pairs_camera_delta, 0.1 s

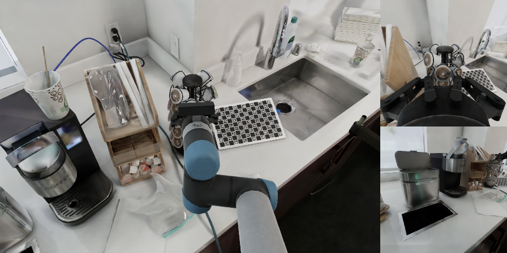R 7 -51 827, -7 -45 89, 100 -6 5, 45. Camera 886, 0 -67 -75

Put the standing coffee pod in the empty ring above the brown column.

position x=-1 y=-6 z=+16 rotation rx=+0.1 ry=+0.0 rz=+0.0 grip=-21
